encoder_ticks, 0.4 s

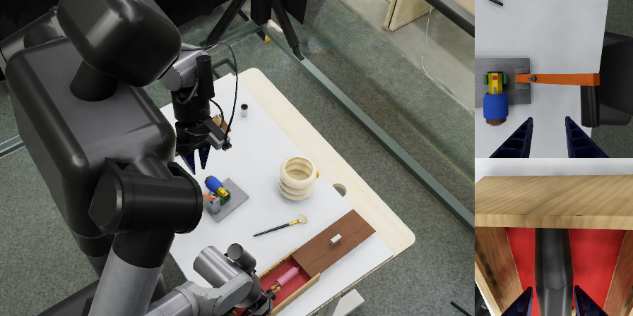R joints 27 -18 13 -114 -2 54 99, 188 -284 29, 28 -9 -96, -5 99 -11, 36. L joints -33 42 -43 -121 65 85 103, 215 48 198, -16 -41 -90, -96 -14 24, 30. Camera -134 -641 1369, 32 47 -83, 83 -56 0
2357,1838,2190,754,2028,2667,3172,36,1675,2529,1558,674,2783,3018,3223,30

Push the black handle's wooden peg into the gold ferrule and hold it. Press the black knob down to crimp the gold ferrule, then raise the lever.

2349,1811,2213,757,2034,2665,3212,35,1771,2532,1577,649,2802,2984,3248,30
